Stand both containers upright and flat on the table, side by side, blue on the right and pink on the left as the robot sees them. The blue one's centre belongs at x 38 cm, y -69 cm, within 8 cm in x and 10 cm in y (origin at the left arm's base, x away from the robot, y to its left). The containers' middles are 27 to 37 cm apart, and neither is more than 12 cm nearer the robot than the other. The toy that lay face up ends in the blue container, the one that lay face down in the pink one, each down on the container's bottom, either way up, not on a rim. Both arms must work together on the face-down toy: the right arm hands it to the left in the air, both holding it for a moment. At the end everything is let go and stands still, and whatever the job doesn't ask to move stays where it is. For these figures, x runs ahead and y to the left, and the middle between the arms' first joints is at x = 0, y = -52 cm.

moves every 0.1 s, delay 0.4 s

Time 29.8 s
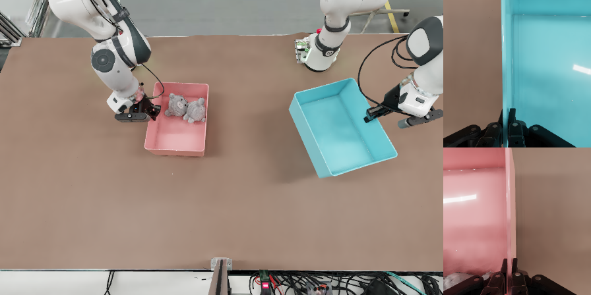C570 R425708361509600500400509503004e374568440 L629677342493600501404493472004e626565451

R601510500 L470496518496507500497
R599510500 L469496518496506501497
R597511500501500499497 L467495518496506502497
R584515498 L467495518496506502497
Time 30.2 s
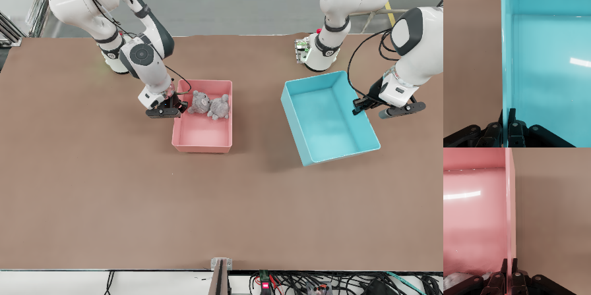C570 R452708364509600499400509501004e382571434 L620677349494600502402495480004e625565459

R573519497 L467495518496506502497
R552524494 L467495518496506502497
R537528493 L467494518496506502497
R523528492 L470494516497505502497
